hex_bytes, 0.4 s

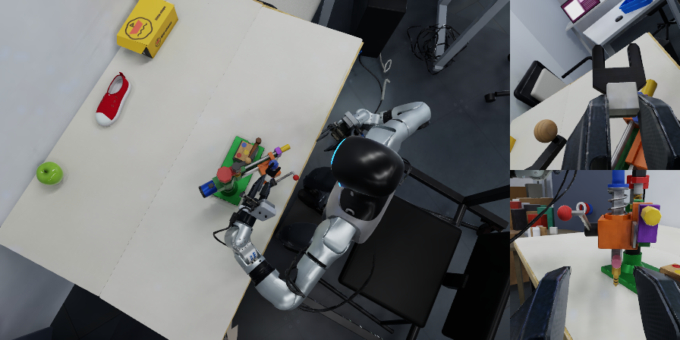R 215 1026 335, -79 -21 -58, -60 2 80, 35. L 30 908 195, 45 4 89, 74 55 -39, 16. Camera 1159, 0 97 24, 100 0 0

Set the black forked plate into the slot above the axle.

8008008008008008008A98AA8E68B054F824A8CFFF
